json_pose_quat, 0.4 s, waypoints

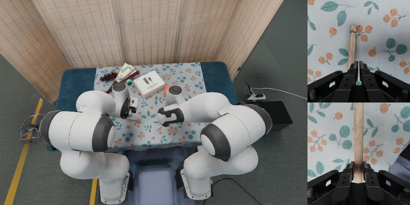R 318 -112 108, -5 1 -100, -86 -50 4, 16. L 366 172 108, 0 0 -100, -99 15 0, 4. Camera -166 21 1175, 50 -3 -86, -5 -100 0
{"right": {"position": [0.318, -0.112, 0.108], "rotation": [0.007, 0.867, -0.498, -0.023], "gripper": 0.016}, "left": {"position": [0.366, 0.172, 0.108], "rotation": [0.001, -0.653, 0.758, 0.002], "gripper": 0.004}}

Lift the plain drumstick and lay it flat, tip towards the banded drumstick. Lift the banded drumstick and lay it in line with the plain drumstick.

{"right": {"rotation": [0.008, 0.867, -0.498, -0.022], "gripper": 0.000}, "left": {"position": [0.392, 0.198, 0.075], "rotation": [0.000, -0.635, 0.772, 0.003], "gripper": 0.050}}
